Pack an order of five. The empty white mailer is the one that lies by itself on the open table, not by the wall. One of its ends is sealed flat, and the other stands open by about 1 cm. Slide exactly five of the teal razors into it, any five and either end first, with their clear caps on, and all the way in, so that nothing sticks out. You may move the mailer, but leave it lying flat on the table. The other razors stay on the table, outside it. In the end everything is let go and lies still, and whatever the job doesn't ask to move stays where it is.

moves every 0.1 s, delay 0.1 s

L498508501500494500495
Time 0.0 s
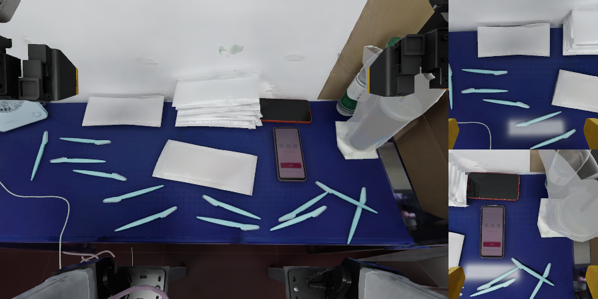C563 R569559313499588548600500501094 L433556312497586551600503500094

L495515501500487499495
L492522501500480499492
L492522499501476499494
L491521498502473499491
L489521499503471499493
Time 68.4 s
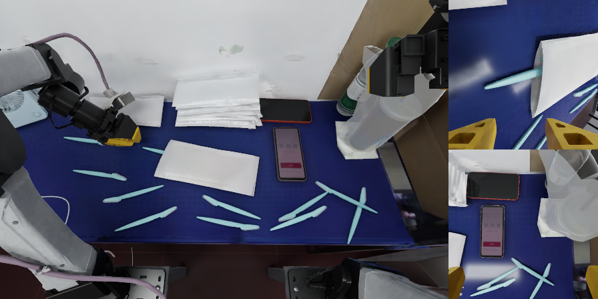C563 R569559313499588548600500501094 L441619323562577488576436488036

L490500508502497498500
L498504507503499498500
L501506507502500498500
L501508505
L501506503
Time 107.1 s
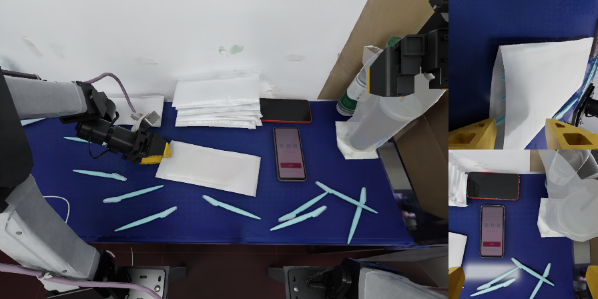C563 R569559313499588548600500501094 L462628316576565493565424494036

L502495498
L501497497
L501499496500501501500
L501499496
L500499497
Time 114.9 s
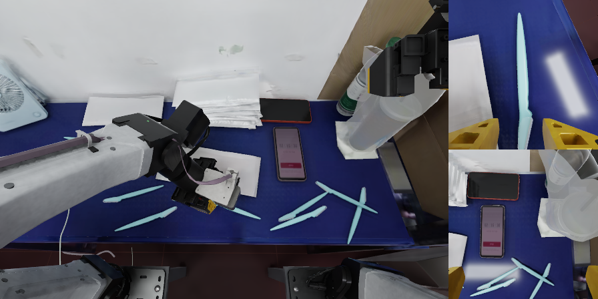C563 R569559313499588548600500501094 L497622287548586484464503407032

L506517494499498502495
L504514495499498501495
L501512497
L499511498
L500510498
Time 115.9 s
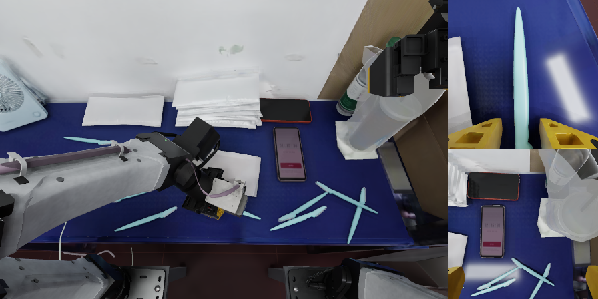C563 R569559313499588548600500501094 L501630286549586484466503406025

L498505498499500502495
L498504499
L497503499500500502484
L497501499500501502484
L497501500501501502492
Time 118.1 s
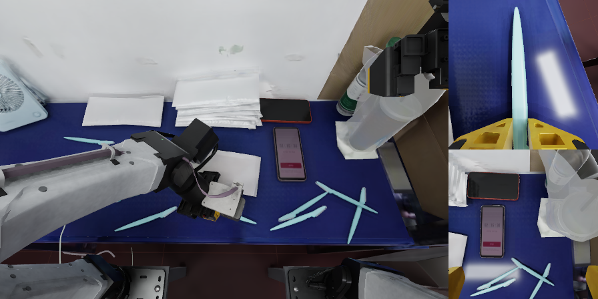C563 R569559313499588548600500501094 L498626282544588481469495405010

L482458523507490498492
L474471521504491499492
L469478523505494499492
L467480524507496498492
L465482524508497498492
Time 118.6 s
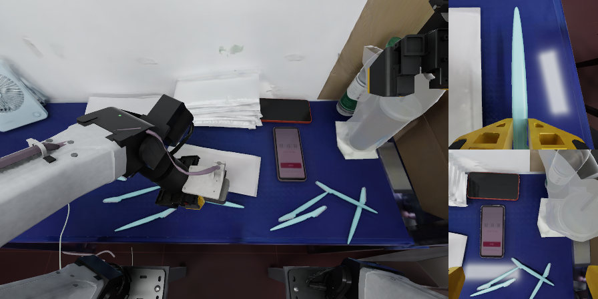C563 R569559313499588548600500501094 L488616287544589487482494402010

L464483524508498498492
L463483524508499498492
L462483524508499499492
L462485523508500499492
L461487523507500500492
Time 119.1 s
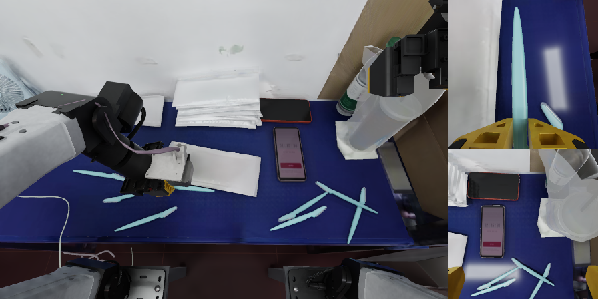C563 R569559313499588548600500501094 L471612293544589492491496401010

L460489522506499501492
L459490522505499501492
L458490521505499501492
L458490521505499501492
L458490520505499502492
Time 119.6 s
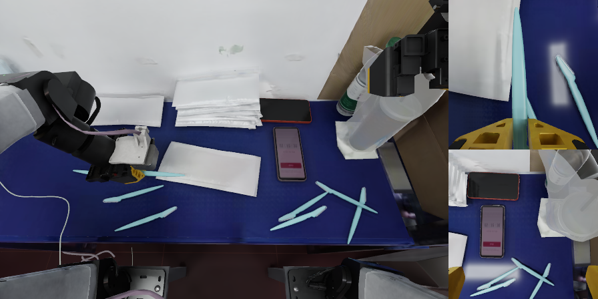C563 R569559313499588548600500501094 L455610299544590496497497400010

L457490520505499502492
L457491519505498502492
L458493519504498502492
L462494517504498502492
L467495516503498502492
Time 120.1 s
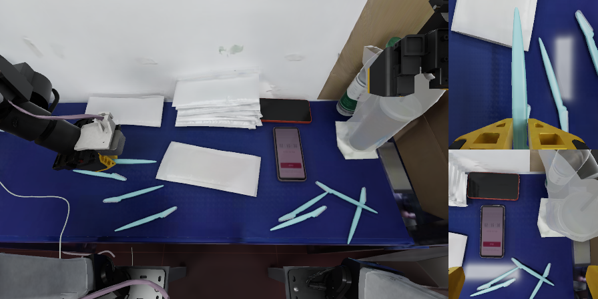C563 R569559313499588548600500501094 L438608306542591501503499400010

L476495511503499501492
L487500510
L495504509502500498492
L497507510502500498492
L498507511503500497492
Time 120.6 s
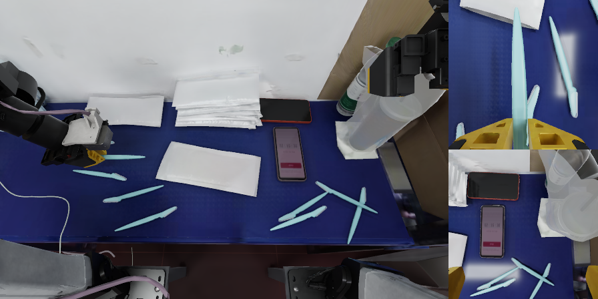C563 R569559313499588548600500501094 L432609308542591501505499400010

L500504509503499497492
L502504508503499497492
L503505507503499497492
L503505505502499496492
L504505502501499496492
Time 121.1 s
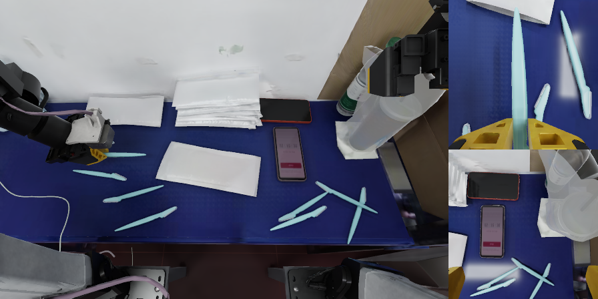C563 R569559313499588548600500501094 L431612311542591503505501400010

L504505503501499496492
L504504503501499496492
L503503502501499497492
L503501502501499497492
L503501502501499497492
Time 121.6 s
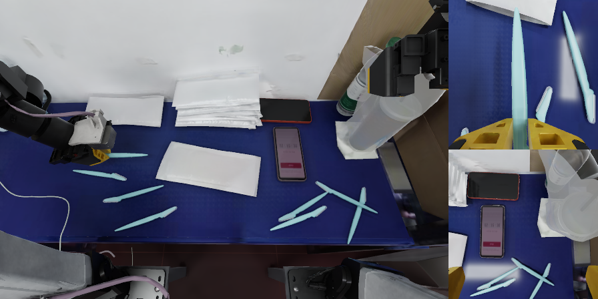C563 R569559313499588548600500501094 L432613311543590503505501400010

L503500502
L502500502
L502500502
L502500502
L502500502
L502500502
L502501501
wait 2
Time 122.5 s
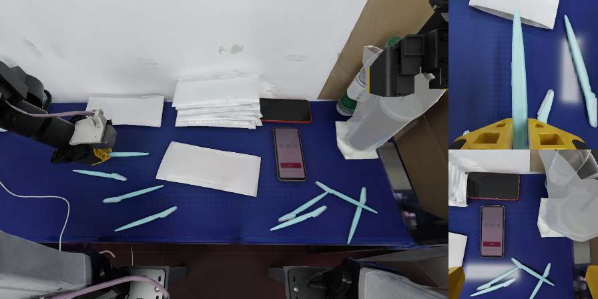C563 R569559313499588548600500501094 L432613311545589504505502400010

hold
hold
L500509500
L501518500
L502523499498500499492
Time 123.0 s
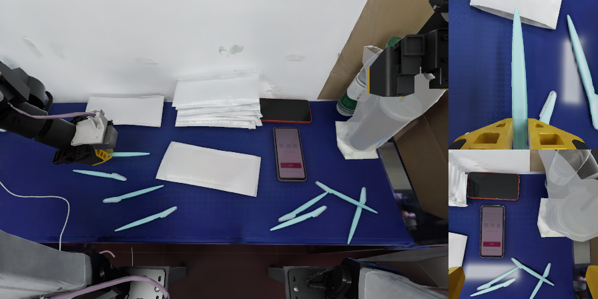C563 R569559313499588548600500501094 L433615312545589505506503400010

L502522498
L501519499
L501512499
L502509499
L502508499
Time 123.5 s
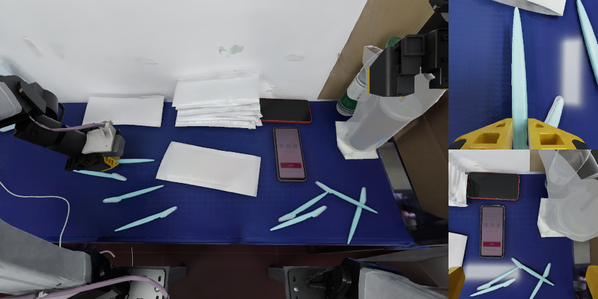C563 R569559313499588548600500501094 L433623312546589504506502400010

L502509499499500499492
L503508499
L504507500
L504506500500501499492
L505506500
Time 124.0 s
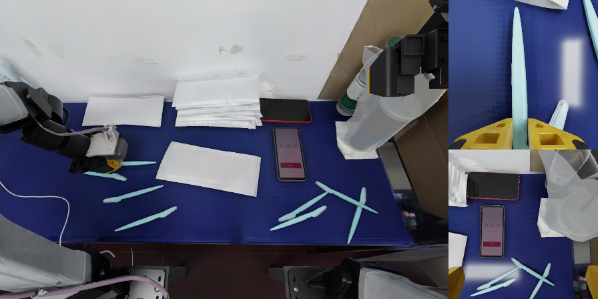C563 R569559313499588548600500501094 L433627311547588504506501400010

L504504500
L504501500
L503499501
L502499501500502501492
L502499501
L501499501
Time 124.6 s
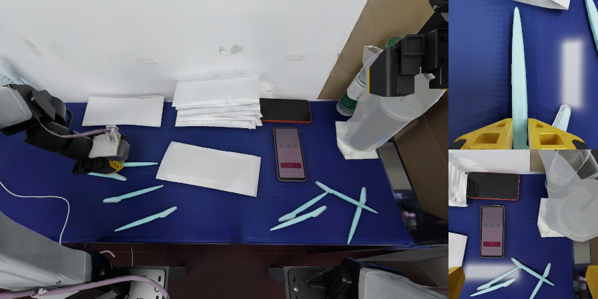C563 R569559313499588548600500501094 L434628311547588504505501400010

hold
hold
hold
hold
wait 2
L499499501
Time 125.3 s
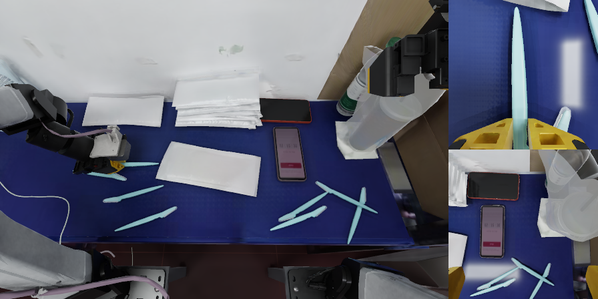C563 R569559313499588548600500501094 L434628311547588503504501400010

L499499501
L499499501
L499499502
L499499502
L499499501
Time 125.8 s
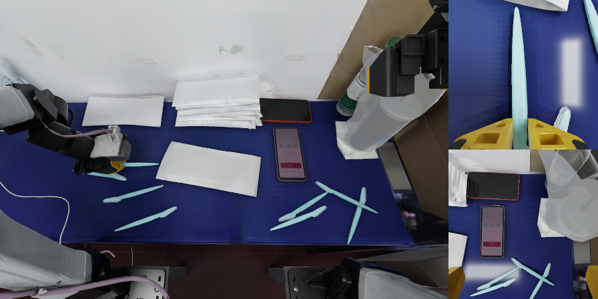C563 R569559313499588548600500501094 L434628311547588503504501400010

L502499502501501499492
L505499503
L508499503502502499492
L509500503502502498492
L507499501
L509499500500501497492
L511500499500502497492
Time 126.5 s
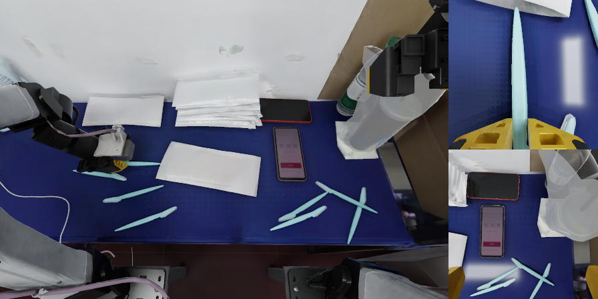C563 R569559313499588548600500501094 L436628312546589502501502400010

L512500500500502497492
L510500499500501497492
L507500499500500497492
L505500498500499497492
L504501497499499497492
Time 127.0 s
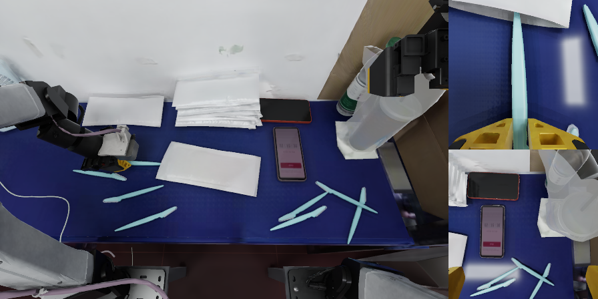C563 R569559313499588548600500501094 L439628313547588501498503400010

L504502496499500497492
L504501497
L504501497
L504502497
L503502498
L504501497
L504501497
L503501497
L503502498
L503502498
L504502498
L504501497
L504501497
L504502497
L490496500501496500492
L476489503502492503492
L471489503502491504492
L469488502502490504492
L484483499500494502492
L497478497499498500492
L498463497501500501492
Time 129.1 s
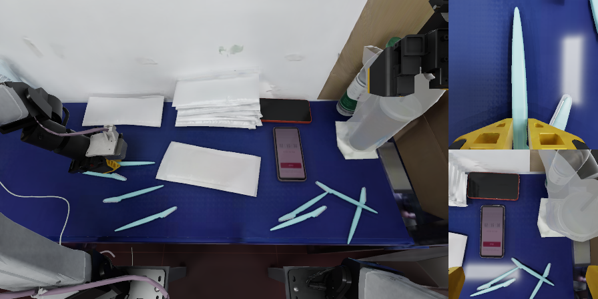C563 R569559313499588548600500501094 L432627311545589503506500400010

L493450499503500503492
L489447501505500505492
L488451502506500505492
L492473502504500503492
L496491504504499501492
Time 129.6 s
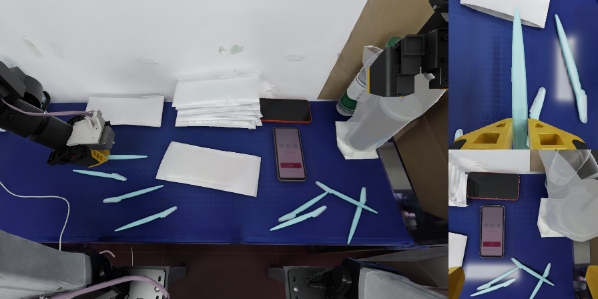C563 R569559313499588548600500501094 L432612310544590501505499400010

L499500504
L500502504502499499492
L501502501
L502504500500498497492
L503506501500498497492
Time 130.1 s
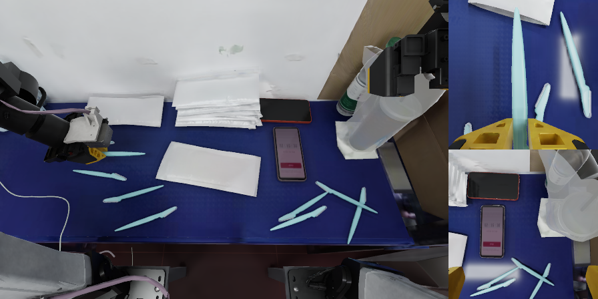C563 R569559313499588548600500501094 L431611311543590503505502400010

L504507500500498496492
L505507499499498496492
L506507499498498496492
L505506499498498496492
L505505499498498496492
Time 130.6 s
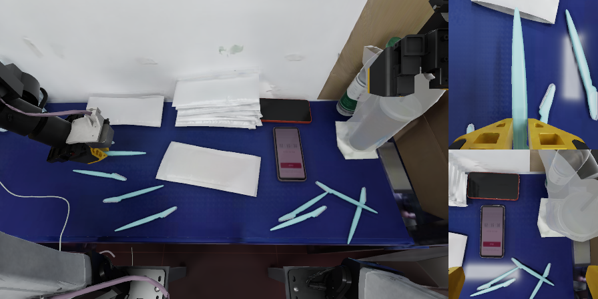C563 R569559313499588548600500501094 L431612312543590505505503400010

L505504498498498496492
L504504498498498497492
L504504498498498497492
L504504498498498497492
L504504498498498497492
L504504498498499497492
L504504498498499497492
L504503498499499497492
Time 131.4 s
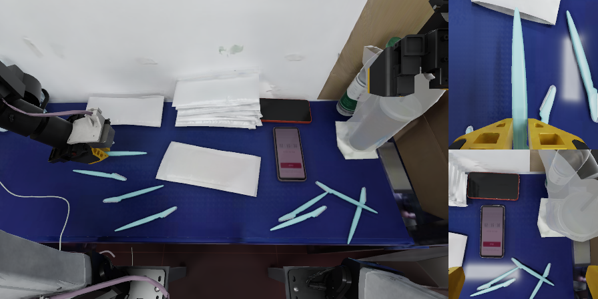C563 R569559313499588548600500501094 L431613312544590505505503400010

L503502498
L503501498
L502501499
L502501499
L502501499
L502501499
L502501499
hold
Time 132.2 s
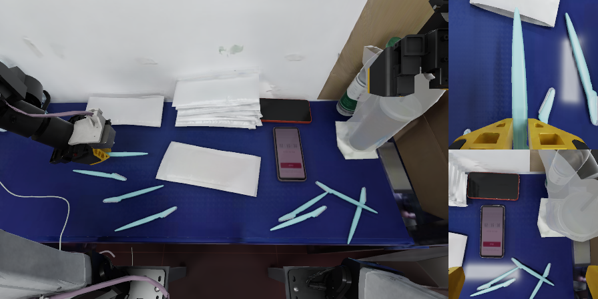C563 R569559313499588548600500501094 L432613312545589504505502400010

hold
hold
hold
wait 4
L501508500
L501517500
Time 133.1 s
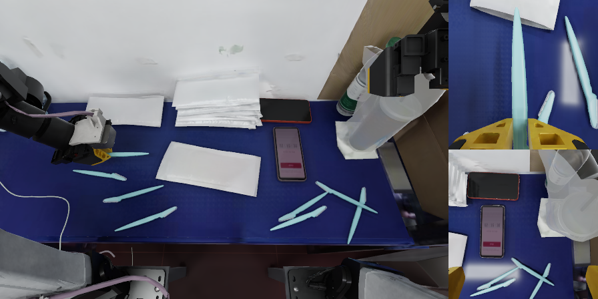C563 R569559313499588548600500501094 L432614312546589505506502400010

L502523498
L503523497
L503519498498499499492
L502511499
L503509500
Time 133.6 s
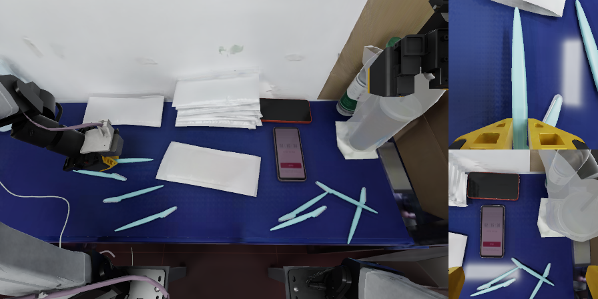C563 R569559313499588548600500501094 L432623311546589504507502400010

L503508500
L504508500
L504506499
L505506500500502499492
L506506501
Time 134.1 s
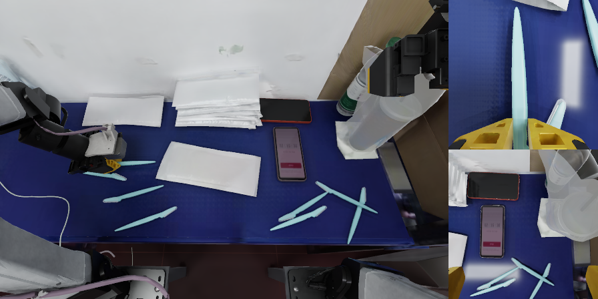C563 R569559313499588548600500501094 L433626311547588505508501400010

L506506501
L505503500
L503501500
L502500501500502501492
L500499502501503501492
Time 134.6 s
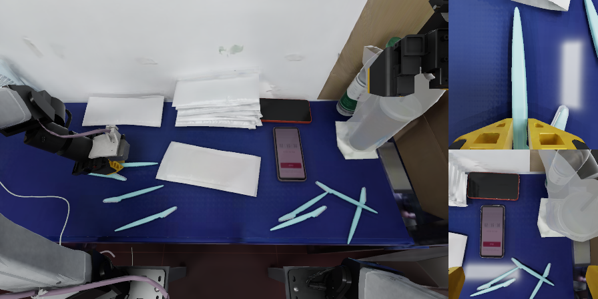C563 R569559313499588548600500501094 L434628311547588504507501400010

L500499502501503501492
L500499503501502501492
L499499503502502501492
L499499503502502501492
L500499503501502501492
L500499502
L500499502
L500498503502502501492
L500498503502502501492
L500498502501502501492
L500498502501502501492
L500498503502502501492
L499499503502502502492
L504498504502504501492
L508497505503505500492
L510498505503506500492
L511498505503506500492
L511498504502506499492
L511499503502506499492
